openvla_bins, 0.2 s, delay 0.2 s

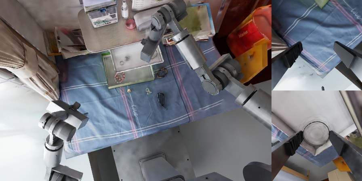R 76 -187 1011, -1 20 98, 46 -87 18, 58. L -282 102 1025, 14 -2 99, 85 52 -11, 70. Camera 1198, 0 -20 -98

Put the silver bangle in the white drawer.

128 129 134 128 128 128 46 128 128 128 128 128 128 185
